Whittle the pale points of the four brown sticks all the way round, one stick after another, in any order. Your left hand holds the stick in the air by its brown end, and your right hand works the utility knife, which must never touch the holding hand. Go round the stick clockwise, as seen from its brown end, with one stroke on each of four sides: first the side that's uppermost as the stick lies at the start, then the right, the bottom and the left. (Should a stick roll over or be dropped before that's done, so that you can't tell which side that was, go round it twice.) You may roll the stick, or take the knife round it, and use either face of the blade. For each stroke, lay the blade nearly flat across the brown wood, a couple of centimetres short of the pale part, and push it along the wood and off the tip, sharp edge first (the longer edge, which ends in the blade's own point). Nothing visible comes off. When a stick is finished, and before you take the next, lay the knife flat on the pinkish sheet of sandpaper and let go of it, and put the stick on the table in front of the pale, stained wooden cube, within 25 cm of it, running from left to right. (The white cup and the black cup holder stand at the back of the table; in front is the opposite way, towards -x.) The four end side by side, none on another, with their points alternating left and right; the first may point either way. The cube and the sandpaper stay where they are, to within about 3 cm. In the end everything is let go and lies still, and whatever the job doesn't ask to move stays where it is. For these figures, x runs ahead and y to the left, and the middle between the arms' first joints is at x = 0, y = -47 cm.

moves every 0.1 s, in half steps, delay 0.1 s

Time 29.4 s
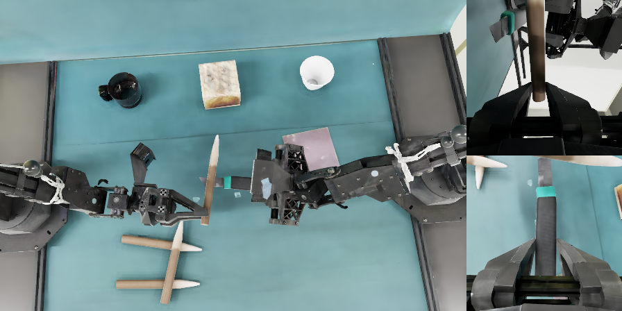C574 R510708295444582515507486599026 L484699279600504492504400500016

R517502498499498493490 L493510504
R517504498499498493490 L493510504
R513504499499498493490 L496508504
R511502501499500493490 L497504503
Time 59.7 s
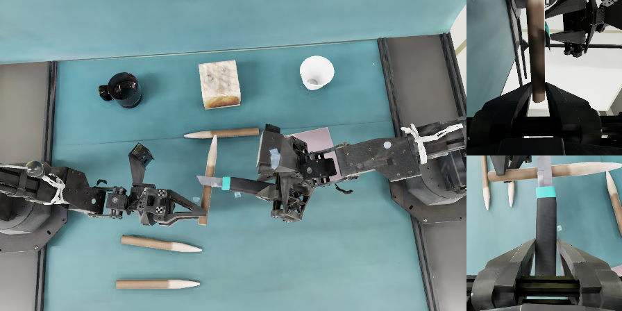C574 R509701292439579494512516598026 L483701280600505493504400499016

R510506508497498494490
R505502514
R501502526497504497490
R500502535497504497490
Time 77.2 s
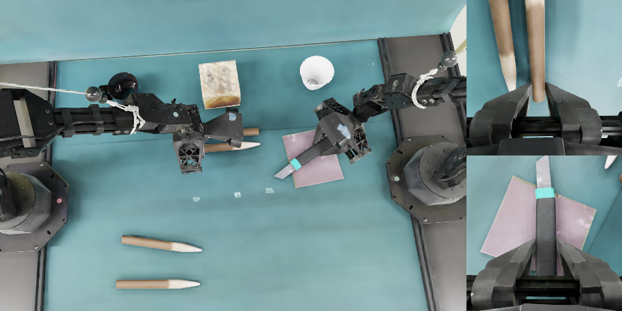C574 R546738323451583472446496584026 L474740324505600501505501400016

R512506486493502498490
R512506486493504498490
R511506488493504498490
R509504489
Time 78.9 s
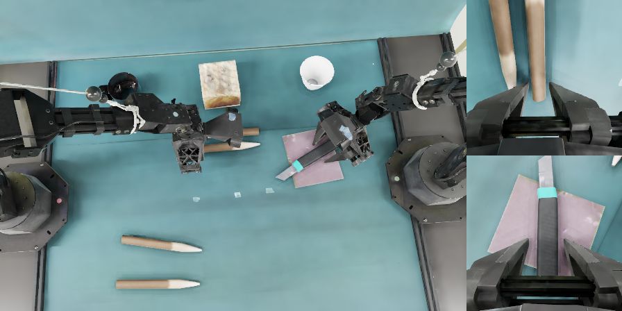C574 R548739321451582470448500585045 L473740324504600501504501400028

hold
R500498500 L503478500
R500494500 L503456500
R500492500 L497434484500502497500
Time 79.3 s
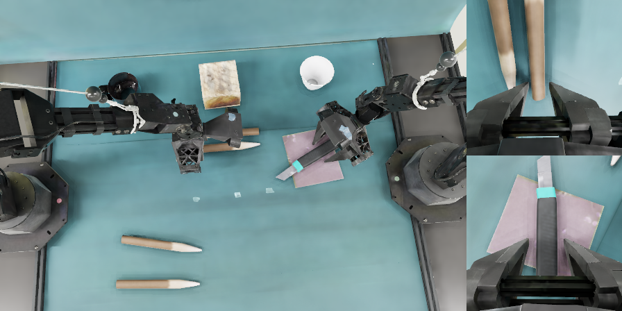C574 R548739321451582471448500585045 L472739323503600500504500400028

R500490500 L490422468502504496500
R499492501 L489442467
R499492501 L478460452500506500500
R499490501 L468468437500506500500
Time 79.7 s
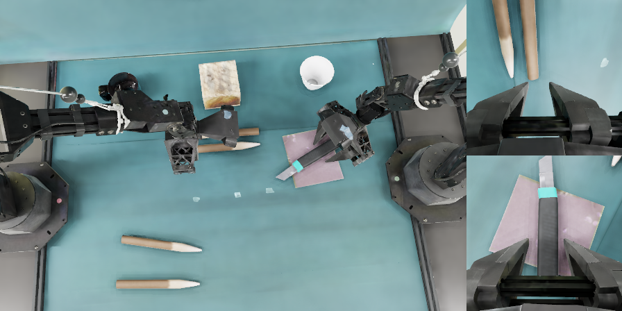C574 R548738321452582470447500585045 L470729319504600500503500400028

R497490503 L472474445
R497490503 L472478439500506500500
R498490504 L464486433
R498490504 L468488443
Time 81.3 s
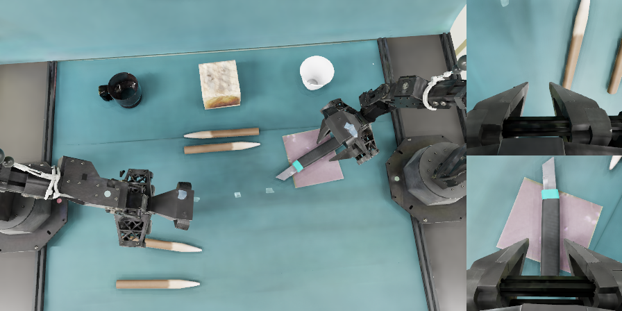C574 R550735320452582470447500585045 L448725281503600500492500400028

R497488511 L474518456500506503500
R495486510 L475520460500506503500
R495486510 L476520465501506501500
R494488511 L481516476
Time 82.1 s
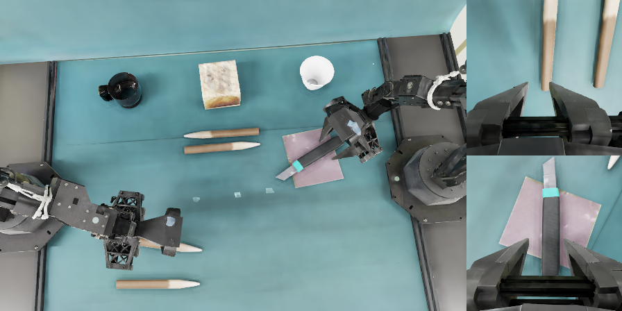C574 R551733321452582469447501585045 L444729272503600499488500401028

R494490511 L489520488
R494490511 L489524491501504504500
R494488511 L489526491501506504500
R494490511 L489524494501504504500
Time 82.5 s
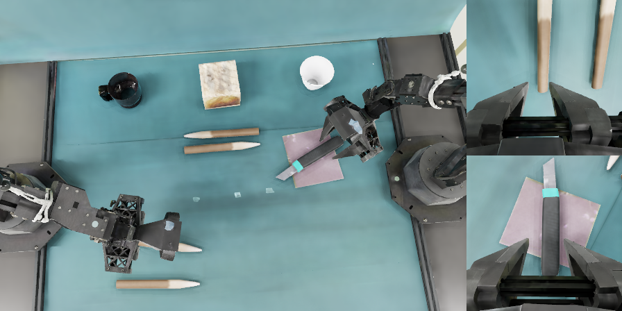C574 R551732321452582469447501585045 L443731270504600499486500401028

R494492511 L490516495
R494492511 L490514498
R494492511 L492512497
R492492510 L492510497
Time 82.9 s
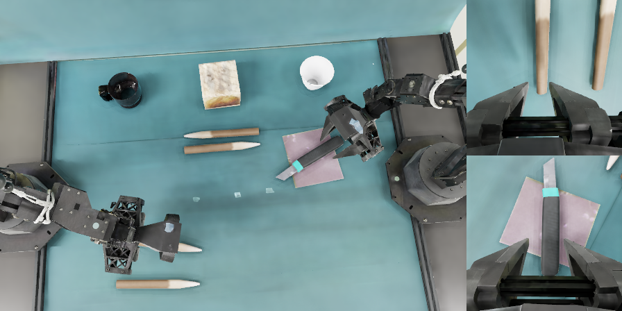C574 R551732322451582469447500585045 L443731270504600499486500401028

R495494507 L492510497
R497498503 L492508497
R497498503 L496506498
hold
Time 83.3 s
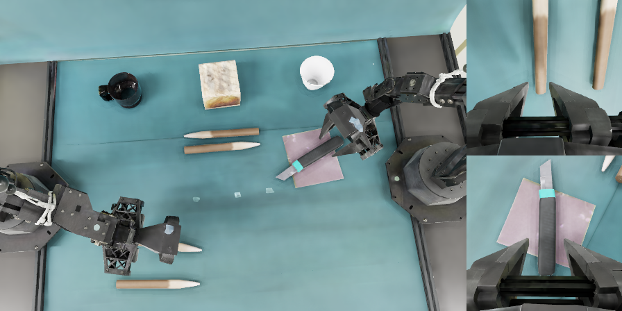C574 R550731322451582470447499585045 L442733270502600500485500401028

hold
hold
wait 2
R493512495499500499506 L492510500500500500518
R488522492499498499506 L486520499500500500518
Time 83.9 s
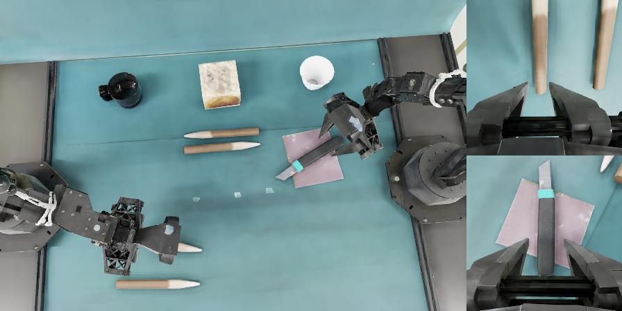C574 R550732323450582470448500585048 L441733270502600500485500401035

R485526492 L483524499500500500510
R488522492 L489518499
R493518495 L494516500
R497518497 L496516501
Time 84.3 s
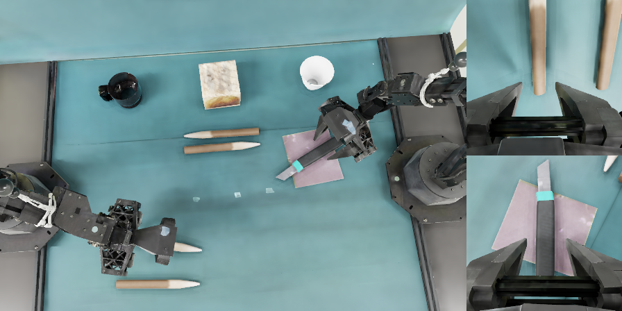C574 R548735322451582470447500585051 L439737270502600499484500401045

R499520499 L499518501
R500520497 L497518500
R502520496 L500518500
R503516494 L497514500
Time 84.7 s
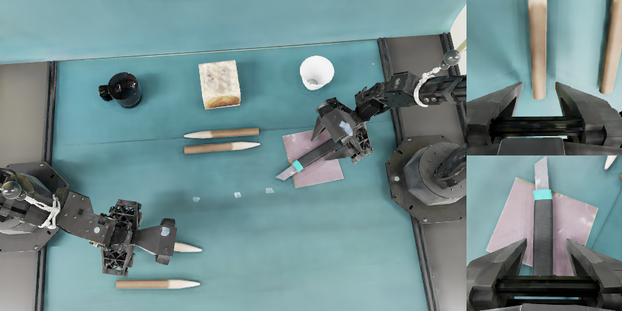C574 R547738322450581470447499585051 L439740270502600499485500401045

R505512493 L499508499
R506508492 L500502500
R506506492
R506506492
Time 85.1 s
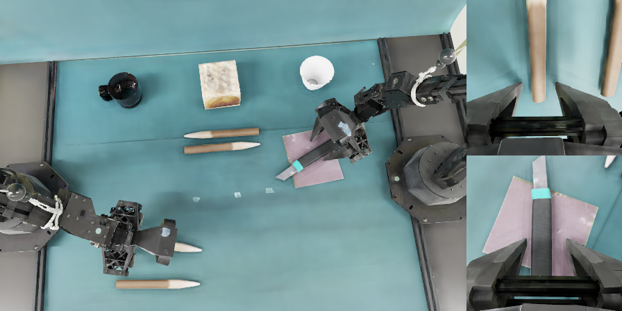C574 R547739322450581470448499585051 L439741269502600499484500401045

R506506492
R506504492
R506504495
R504502496
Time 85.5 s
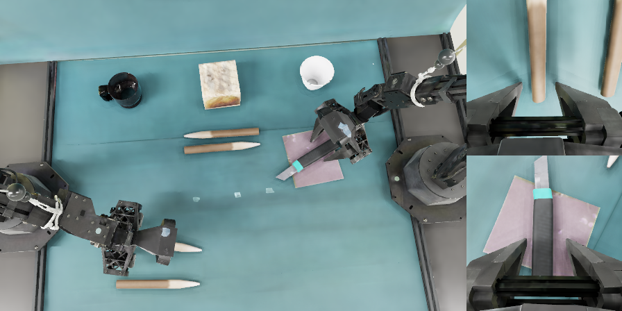C574 R547739322451582470447499585051 L439741270502600499485500401045

hold
hold
hold
R501502499500500500460 L500500500501500499460
R503502497500500500460 L499500501501500499460
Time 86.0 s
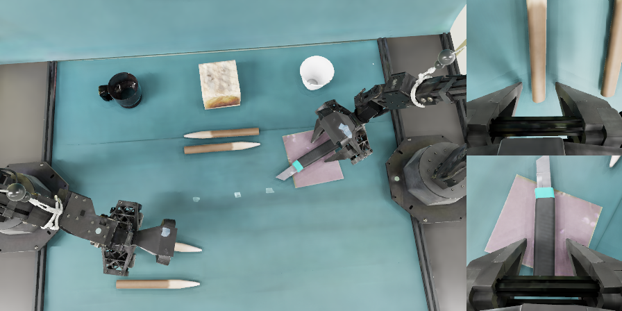C574 R547739322451582470447500585038 L439741270502600500485500401032

R501502499500500500462 L499500501500502500468
R499500499500500500475 L500500500500502500485
R500500500500500500475 L500500500500500500485
R499500499500500500475 L500500500500500500485
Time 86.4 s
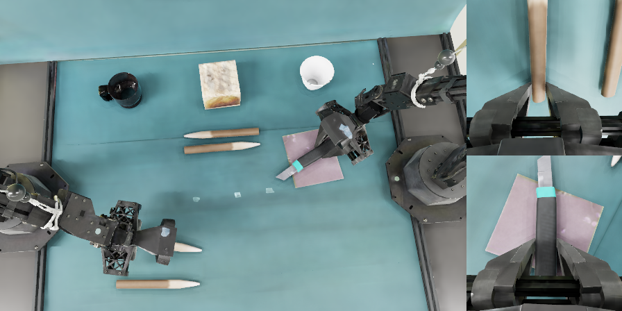C574 R548739321451582470447499585026 L439741270502600500485500401016

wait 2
R500478500 L500482500
R499458499 L499464501
R488426495500504497490 L506448500500488497490
R476406495499508496490 L516440499499474493490
R464402492503508494490 L523440501498468489490
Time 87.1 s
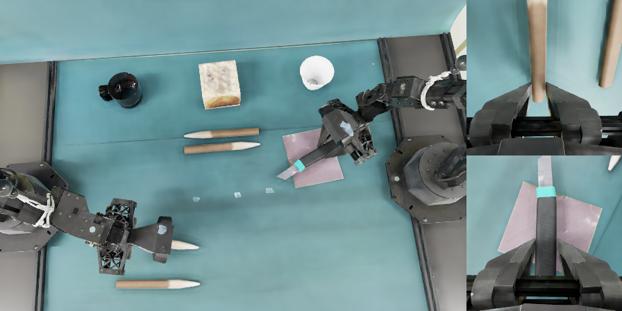C574 R547730319453583469451505587026 L437735270501600500492501400016

R459410491505506493490 L527444503498470489490
R462426494504504496490 L527454503498476489490
R459426494504506496490 L531458504496474487490
R454422493505508493490 L535456506497472484490
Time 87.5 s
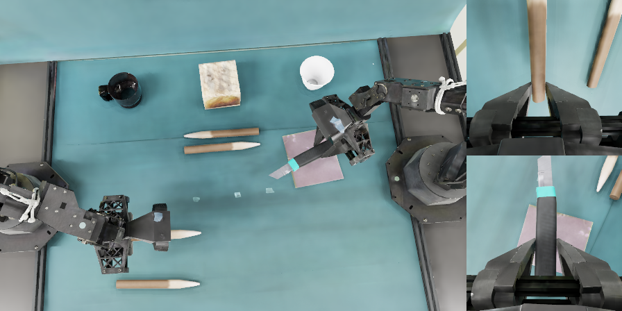C574 R542718316458586471456509589026 L440728271506600500508499400016

R455428492506506495490 L535460506498474486490
R452426492507506496490 L536460508497474484490
R448422490506510495490 L539458508495474483490
R449426492506508497490 L538460509495476483490
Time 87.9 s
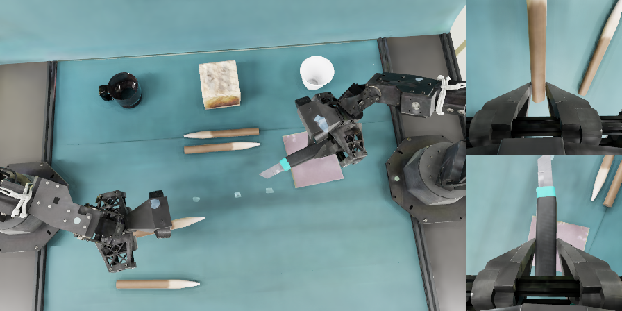C574 R536708313463589474462511592026 L443722272513599500524497403016

R447426489504508496490 L539462508495474483490
R443426487505510493490 L543462509494472481490
R450436489504508496490 L541466506494476484490
R447436486504508496490 L545462508492474483490
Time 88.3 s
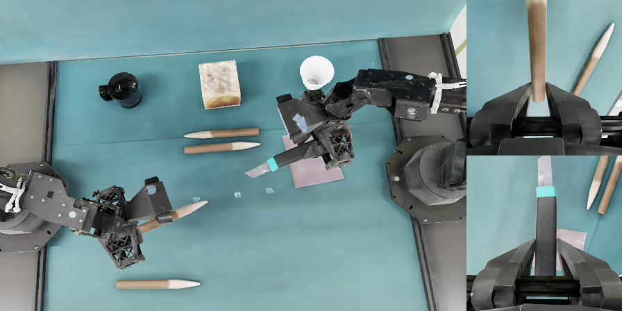C574 R529699309468592477467512594026 L448718273520598499538492408016

R443430484506512495490 L549460510493470480490
R452442489504510499490 L541466509494478484490
R453444486504508499490 L543466509492478483490
R447440489504514496490 L549464510490472480490
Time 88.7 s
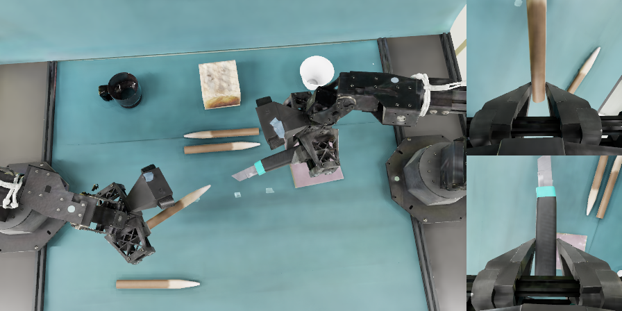C574 R523692306473594480474513596026 L452714274527596499550485414016

R441438483503516494490 L556460511487466477490
R440438478504514496490 L560458513487464477490
R442444480504514496490 L562458515486466478490
R444448480504516496490 L564460515484466477490
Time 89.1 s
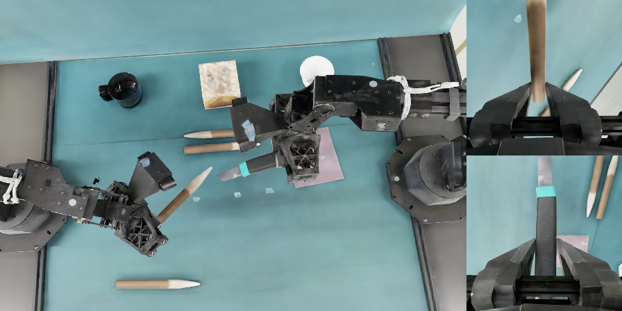C574 R515685302479596484485513598026 L460709276538593498564472428016

R446454482503518497490 L564464515483466478490
R447460483503516497490 L563468513483466481490
R450468483503516500490 L560472513482466484490
R451476482503516500490 L559474512482466484490
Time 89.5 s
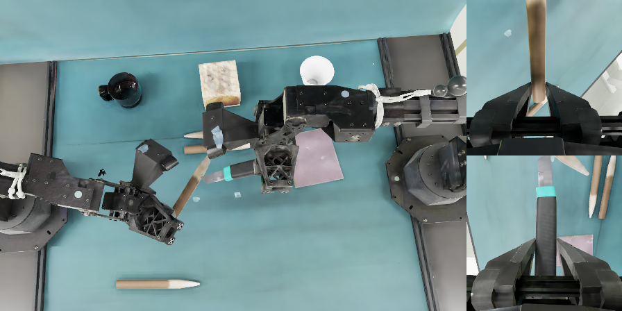C574 R507682298484598487496513599026 L468705278547588497574459447016

R458488486503518500490 L555474510481466485490
R465492488503516503490 L551476508482470489490
R473488494501512504490 L539480508488478492490
R479488500501510507490 L536484508488480492490
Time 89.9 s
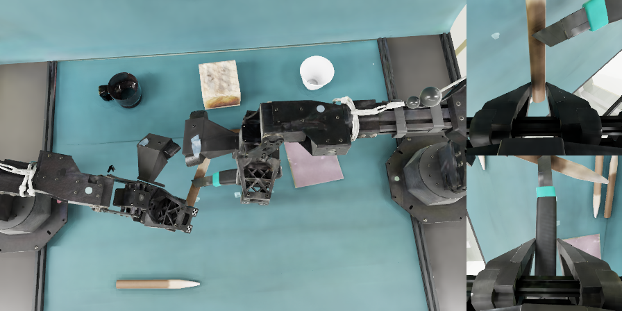C574 R503685295488599489505512599026 L474704279551586497580451466016

R482490500500510508490 L534484507488480492490
R482490500500512508490 L534482507489480494490
R486490502500510508490 L528484507492486494490
R489492502500508506490 L527486506492486494490
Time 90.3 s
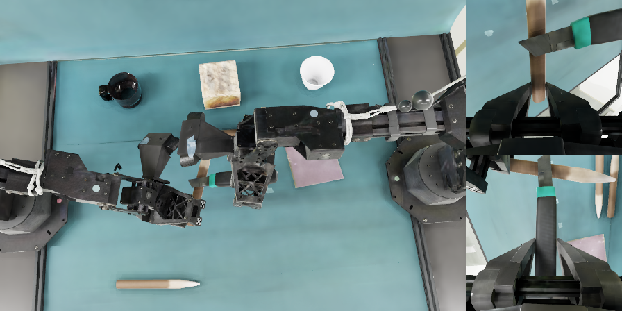C574 R501686294487599489511512599026 L478703279553585497583448479016

R490494504500510506490 L529484506489482494490
R490498504500512506490 L531484504488480495490
R490494504501510507490 L527484506492484497490
R491490502501504507490 L521486505496492496490
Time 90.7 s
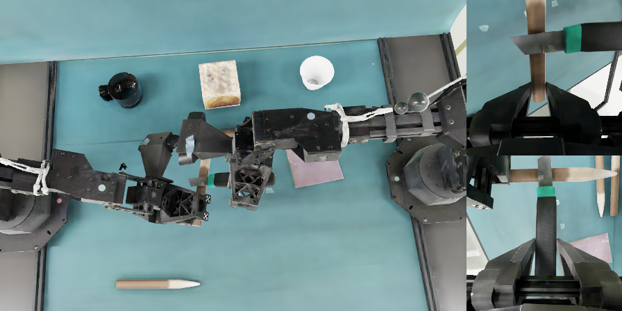C574 R501688294486599489516513598026 L480703279553585497584447490016

R493486504501502507490 L514486506
R493484507500502506490 L514486506
R493482507501502507490 L512486505
R493482507501502507490 L512486505
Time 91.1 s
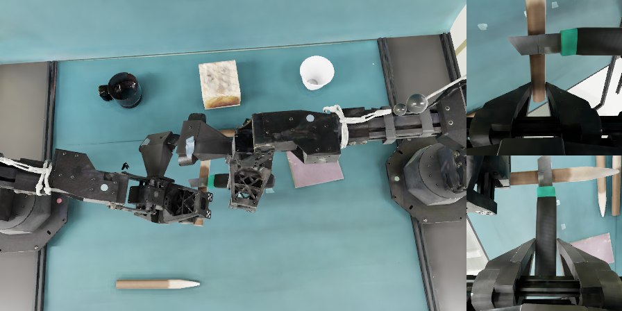C574 R501689293486599490516513598026 L481703280554584497584446491016

R493482507501502507490 L510488505
R494482503 L507492502
R496484504 L503496500
R497484503
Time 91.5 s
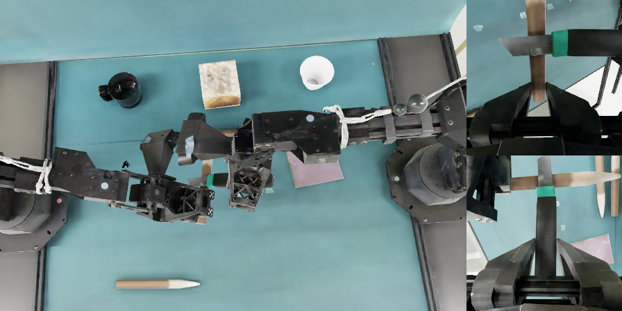C574 R500688294485598490517512598026 L482702280555584497583445492016

R499488501
R499492501
R499496501
hold
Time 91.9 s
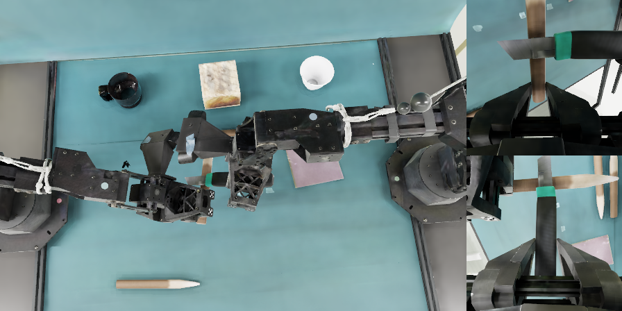C574 R500687294484598490516513598026 L482702280555584497583445492016

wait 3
R510500505492502494490
R518498508485502489490
R525500507485502486490
R528502501489500485490
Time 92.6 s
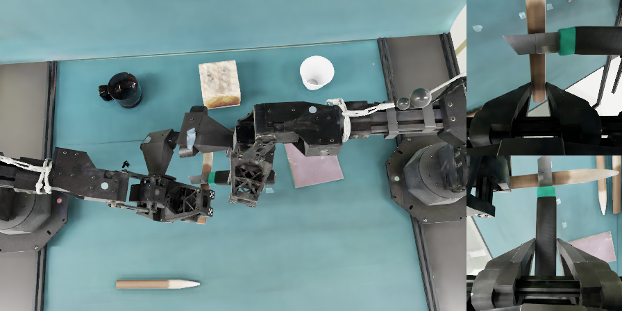C574 R503687296489598484520518596026 L482702280555584497583445491016

R520502501495500488490
R514502504496498493490
R509502519497498494490
R508502530497500494490
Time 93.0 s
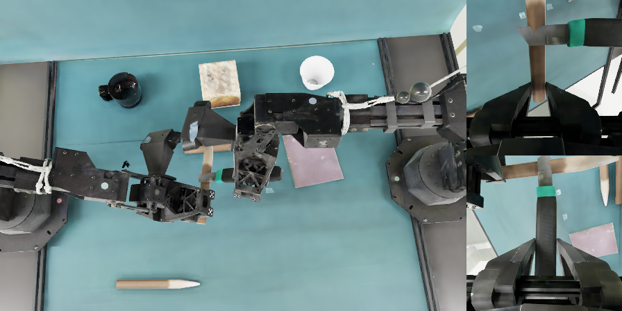C574 R505686297492598482520519596026 L482702280555584497583445491016

R511502542495502494490
R510502547492504494490
R513502553490506495490
R515504556492506494490
